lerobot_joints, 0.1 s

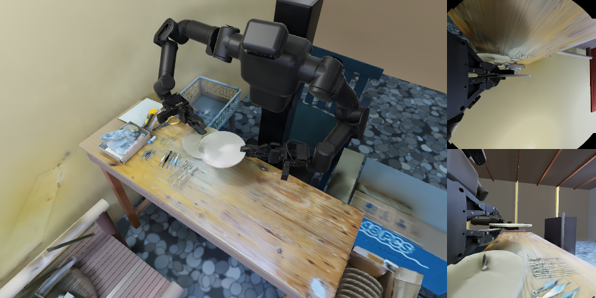R joints 57 -79 -18 -115 -119 36 47, 260 -174 450, 26 97 -2, 1 -2 -100, 31. L joints 35 23 8 -127 109 57 -4, 261 37 449, 46 -89 0, 0 0 100, 7. Camera 950 409 1343, -54 -37 -75, -56 83 0
{"right_j1.pos": 57.0, "right_j2.pos": -79.3, "right_j3.pos": -18.0, "right_j4.pos": -115.0, "right_j5.pos": -119.4, "right_j6.pos": 35.8, "right_j7.pos": 47.5, "right_grip.pos": 29, "left_j1.pos": 35.0, "left_j2.pos": 23.1, "left_j3.pos": 8.4, "left_j4.pos": -127.4, "left_j5.pos": 109.2, "left_j6.pos": 57.0, "left_j7.pos": -4.0, "left_grip.pos": 7}

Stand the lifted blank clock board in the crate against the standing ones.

{"right_j1.pos": 56.3, "right_j2.pos": -80.2, "right_j3.pos": -15.9, "right_j4.pos": -115.8, "right_j5.pos": -121.2, "right_j6.pos": 33.7, "right_j7.pos": 47.0, "right_grip.pos": 29, "left_j1.pos": 35.0, "left_j2.pos": 23.1, "left_j3.pos": 8.4, "left_j4.pos": -127.4, "left_j5.pos": 109.2, "left_j6.pos": 57.0, "left_j7.pos": -4.0, "left_grip.pos": 0}
